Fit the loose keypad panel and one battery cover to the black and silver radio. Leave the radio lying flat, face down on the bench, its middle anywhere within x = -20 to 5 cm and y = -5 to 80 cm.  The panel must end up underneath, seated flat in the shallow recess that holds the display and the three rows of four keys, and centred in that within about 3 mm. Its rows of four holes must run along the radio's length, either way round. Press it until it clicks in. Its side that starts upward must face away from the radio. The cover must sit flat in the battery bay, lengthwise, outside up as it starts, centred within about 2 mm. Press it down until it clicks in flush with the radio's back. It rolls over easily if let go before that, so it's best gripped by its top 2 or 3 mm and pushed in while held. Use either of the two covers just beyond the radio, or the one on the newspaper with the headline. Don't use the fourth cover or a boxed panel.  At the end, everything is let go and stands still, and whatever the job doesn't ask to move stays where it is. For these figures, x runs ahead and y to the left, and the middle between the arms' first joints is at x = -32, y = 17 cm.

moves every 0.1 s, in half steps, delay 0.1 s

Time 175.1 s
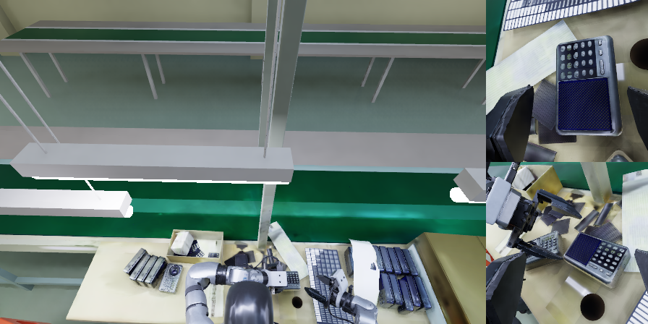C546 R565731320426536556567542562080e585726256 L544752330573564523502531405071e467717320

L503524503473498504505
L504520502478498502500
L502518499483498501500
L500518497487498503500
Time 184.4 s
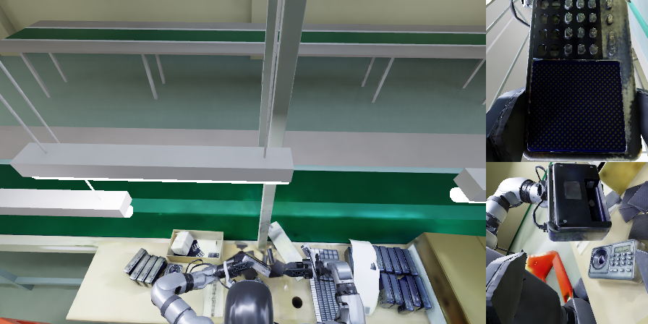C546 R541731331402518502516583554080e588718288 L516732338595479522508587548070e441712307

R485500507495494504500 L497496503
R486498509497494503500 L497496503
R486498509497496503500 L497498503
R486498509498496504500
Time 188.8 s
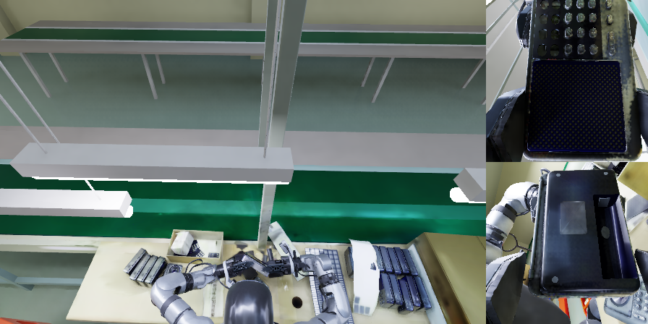C546 R522734333401509494505587548080e581723297 L515731338595479522508587549070e441711307

R487502497
R486502496
R486502496
R489500496
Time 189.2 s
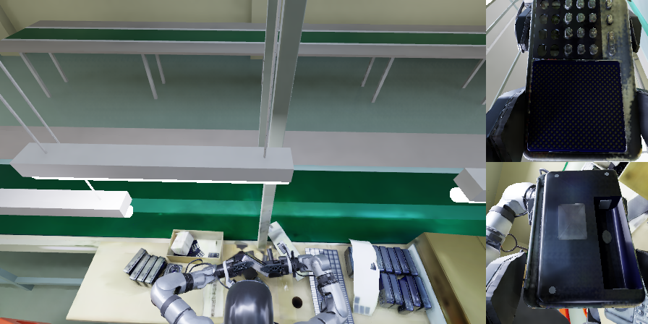C546 R520734333401509494505587548080e580724297 L515731338595479522508587549070e441711307

R493500498
R497500497
R497500497
hold
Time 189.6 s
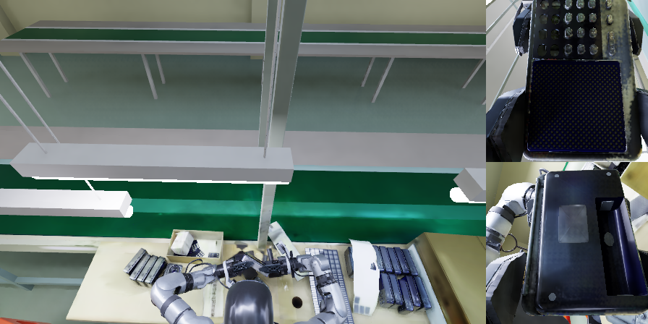C546 R519734333401509494505588548080e580724297 L515731338595479522508587549070e441711307

hold
hold
hold
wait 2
R500500500500500500460
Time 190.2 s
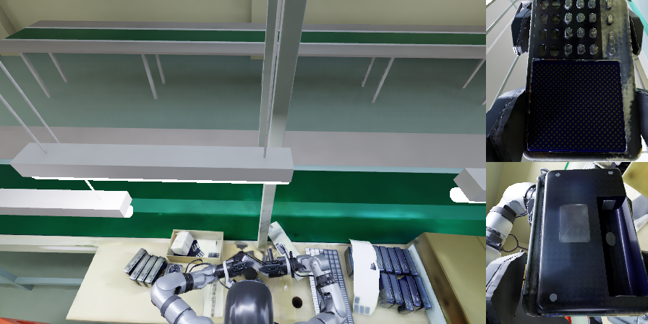C546 R519734333401509494505588548080e580725297 L515731338595479522508587549070e441711307

R500500500500500500460
R499498498498498501460
R499500498498498501460
R500500500500498500460
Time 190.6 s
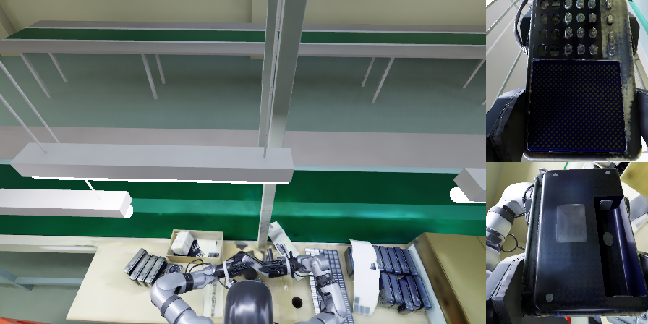C546 R519734333401509494505588548070e580725297 L515731338595479522508587549070e441711307

hold
hold
hold
hold
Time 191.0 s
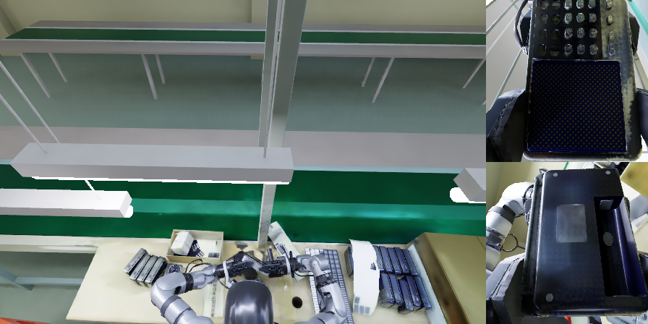C546 R519734333401509493505588548070e579725298 L515731338595479522508587549070e441711307

L500500500500500500514
L500500500500500500510
L500500500500500500509
hold
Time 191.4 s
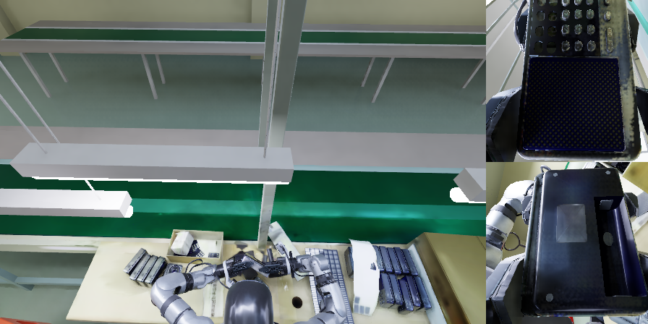C546 R519734332401508492504588547070e579724298 L515731339595479522508587549078e441711307

hold
hold
hold
R511498501 L487502497
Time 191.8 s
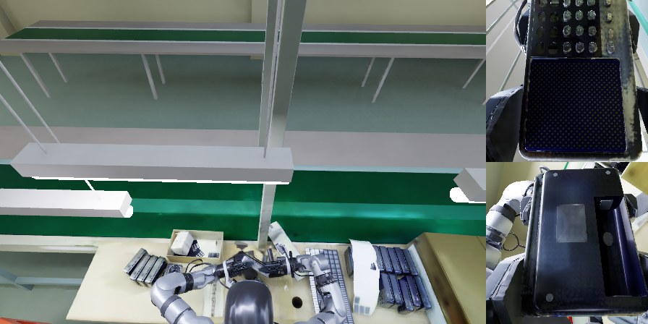C546 R519734333401509493504588547070e580724298 L515731339595479522508587549079e441711307

R524496501 L476504493
R533496502 L470508491
R531500503 L473512489
R528506493509500495490 L476512493490498498500
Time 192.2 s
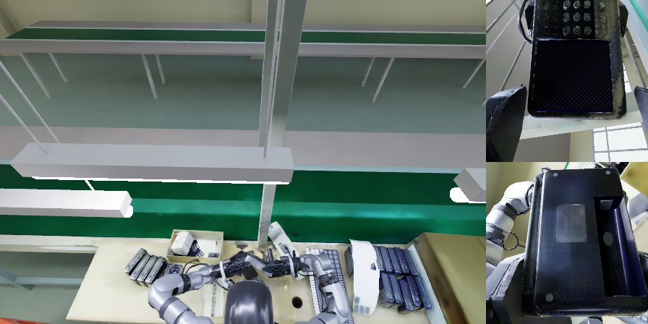C546 R523733333401509493504588548070e581723297 L511731338595478523508587549079e440710305

R527510486518498490490 L479512497483496498500
R522508482521496491490 L485510497482496497500
R515506480524494491490 L493508501476494496500
R514508476527494488490 L500510503469492494500
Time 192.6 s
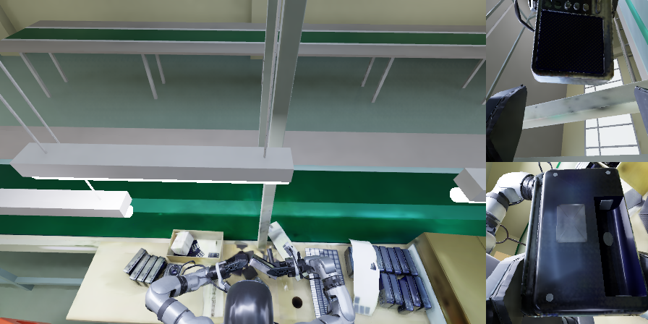C546 R527735331401514492507583556070e584721294 L508733338594479526508590544079e438710303

R514510476525494487490 L501510504471490496500
R514508476528494487490 L502510506469490494500
R515510474530494486490 L502510506468488495500
R514510476528494487490 L504510505469490494500
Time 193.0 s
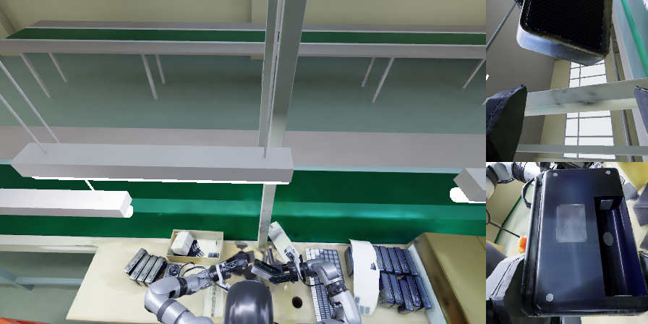C546 R529736326403522491511573568070e587720289 L508734340592482535508595529079e438710303

R512510477528494487490 L504508505469490494500
R515510477528494487490 L504508507469490494500
R515512477527496486490 L504506505469490494500
R515514477527494488490 L504506505472490494500
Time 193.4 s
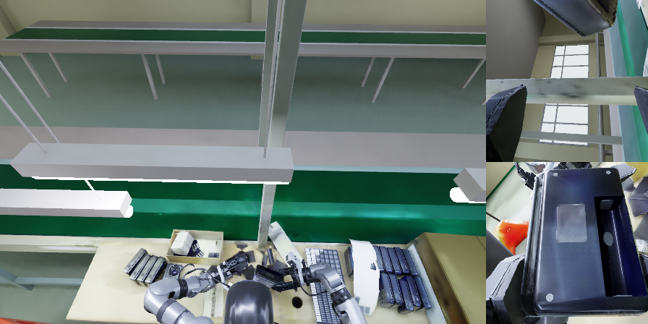C546 R531738322405531492513560579070e589718283 L509735341589486544509599513079e437710302

R513516479527494488490 L504506505472492494500
R516518479528494487490 L502508506472490494500
R513514484521496491490 L503506503478494495500
R513514484520498489490 L503504503481494495500
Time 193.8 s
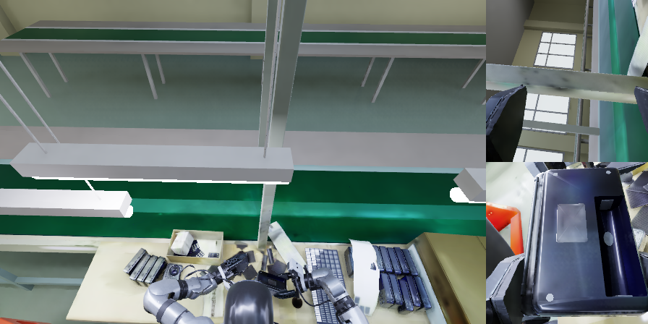C546 R533741318408538494513547587070e591716277 L509736342586491551511599498079e437710302

R513518481520498489490 L503506503479492497500
R516524479523496487490 L504504502475492495500
R513520484522496489490 L503504503478492495500
R513520484521496488490 L503504503479494497500
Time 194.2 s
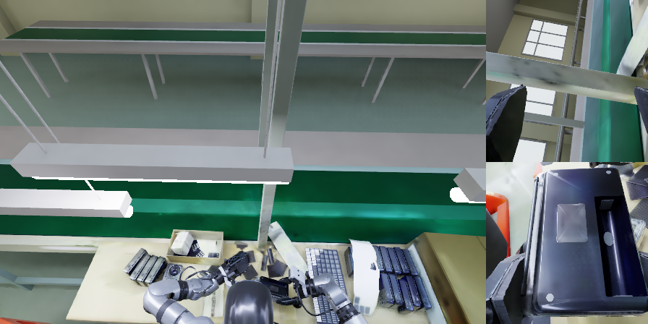C546 R535743314410543496513536592070e591716272 L509737343583496556514598487079e437709302

R513522481521496488490 L503504503479494497500
R516526479521496488490e495508463 L503504503479492497500
R515526480521496488490e494510461 L504504505479492497500
R511518485514498491490 L503502503486494496500
